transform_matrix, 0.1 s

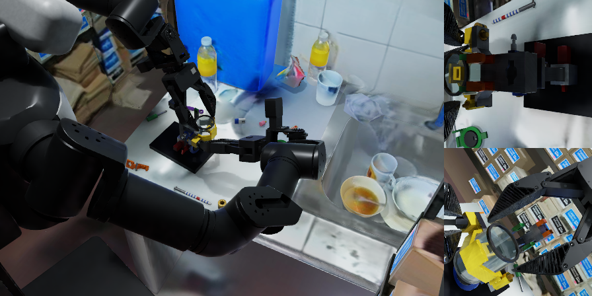R 405 -94 132, -36 88 -32, 83 14 -53, 15. L 442 -52 158, 8 -51 -86, 99 15 0, 62. Camera -143 -708 1068, 46 46 -76, 71 -70 0
right matrix: 0.423 0.834 -0.355 0.405 0.457 0.142 0.878 -0.094 0.782 -0.534 -0.321 0.132; gripper: 0.015
left matrix: -0.132 0.988 0.079 0.442 0.847 0.154 -0.509 -0.052 -0.515 0.000 -0.857 0.158; gripper: 0.062

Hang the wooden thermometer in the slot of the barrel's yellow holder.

right matrix: 0.421 0.833 -0.360 0.406 0.460 0.146 0.876 -0.103 0.782 -0.534 -0.321 0.133
left matrix: -0.132 0.988 0.079 0.441 0.846 0.154 -0.510 -0.049 -0.516 -0.001 -0.856 0.164; gripper: 0.067
